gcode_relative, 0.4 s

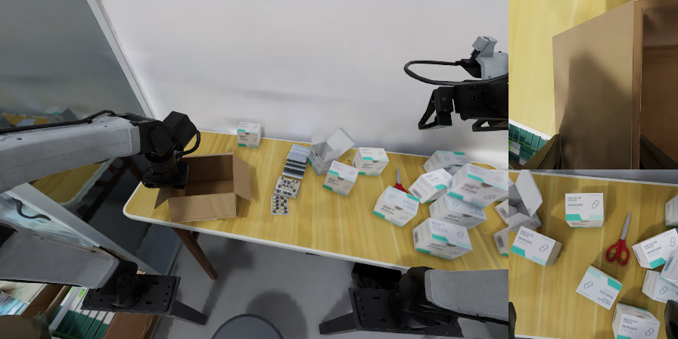R 275 -358 308, 45 -1 -89, -3 -100 -1, 98. L 257 274 97, 22 28 -93, 14 -96 -26, 47. Camera -75 -2 570, 64 6 -76, 6 -100 -3

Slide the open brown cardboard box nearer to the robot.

T2 G91 G1 X0.1 Y-0.2 Z0.1 A0.0 B-0.1 C0.2 S40.7
